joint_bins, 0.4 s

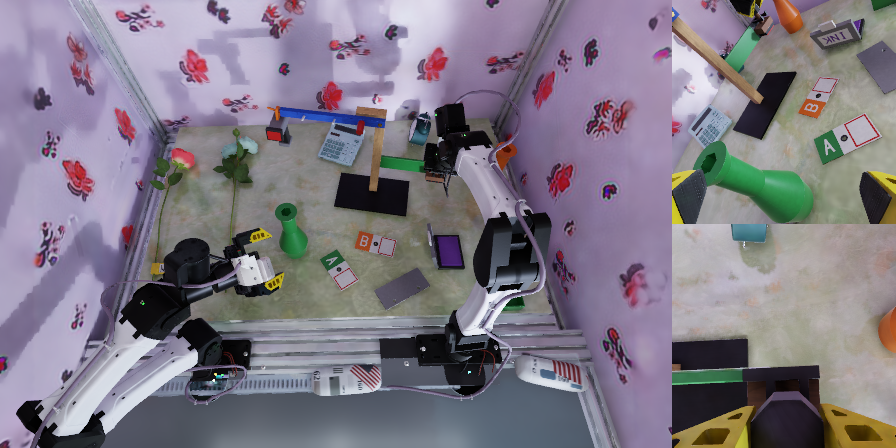R joints 6 97 87 -48 9 15, 434 -293 187, 53 -11 -84, -21 -98 -1, 30. L joints -41 26 35 -31 16 41, 151 121 240, 51 -78 -37, -80 -27 -54, 79. Camera -188 -22 942, 51 1 -86, -2 -100 -2

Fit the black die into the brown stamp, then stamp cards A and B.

128 129 129 127 128 128 51 128 128 128 128 128 128 218
